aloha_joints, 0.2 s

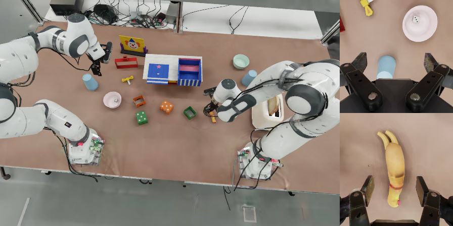R joints 41 2 4 -163 -3 167 26, 245 -263 42, 1 1 -100, 42 -91 -1, 60. L joints -28 -31 10 -151 6 122 68, 357 432 265, 0 1 -100, -100 -2 0, 85. Camera -292 -4 1190, 40 2 -92, 8 -100 2
[-0.484, -0.536, 0.178, -2.637, 0.111, 2.126, 1.189, 1.00, 0.721, 0.031, 0.074, -2.853, -0.056, 2.921, 0.454, 0.71]

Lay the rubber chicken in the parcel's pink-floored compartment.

[-0.484, -0.536, 0.178, -2.637, 0.111, 2.126, 1.189, 1.00, 0.718, 0.113, 0.063, -2.825, -0.078, 2.962, 0.464, 0.70]
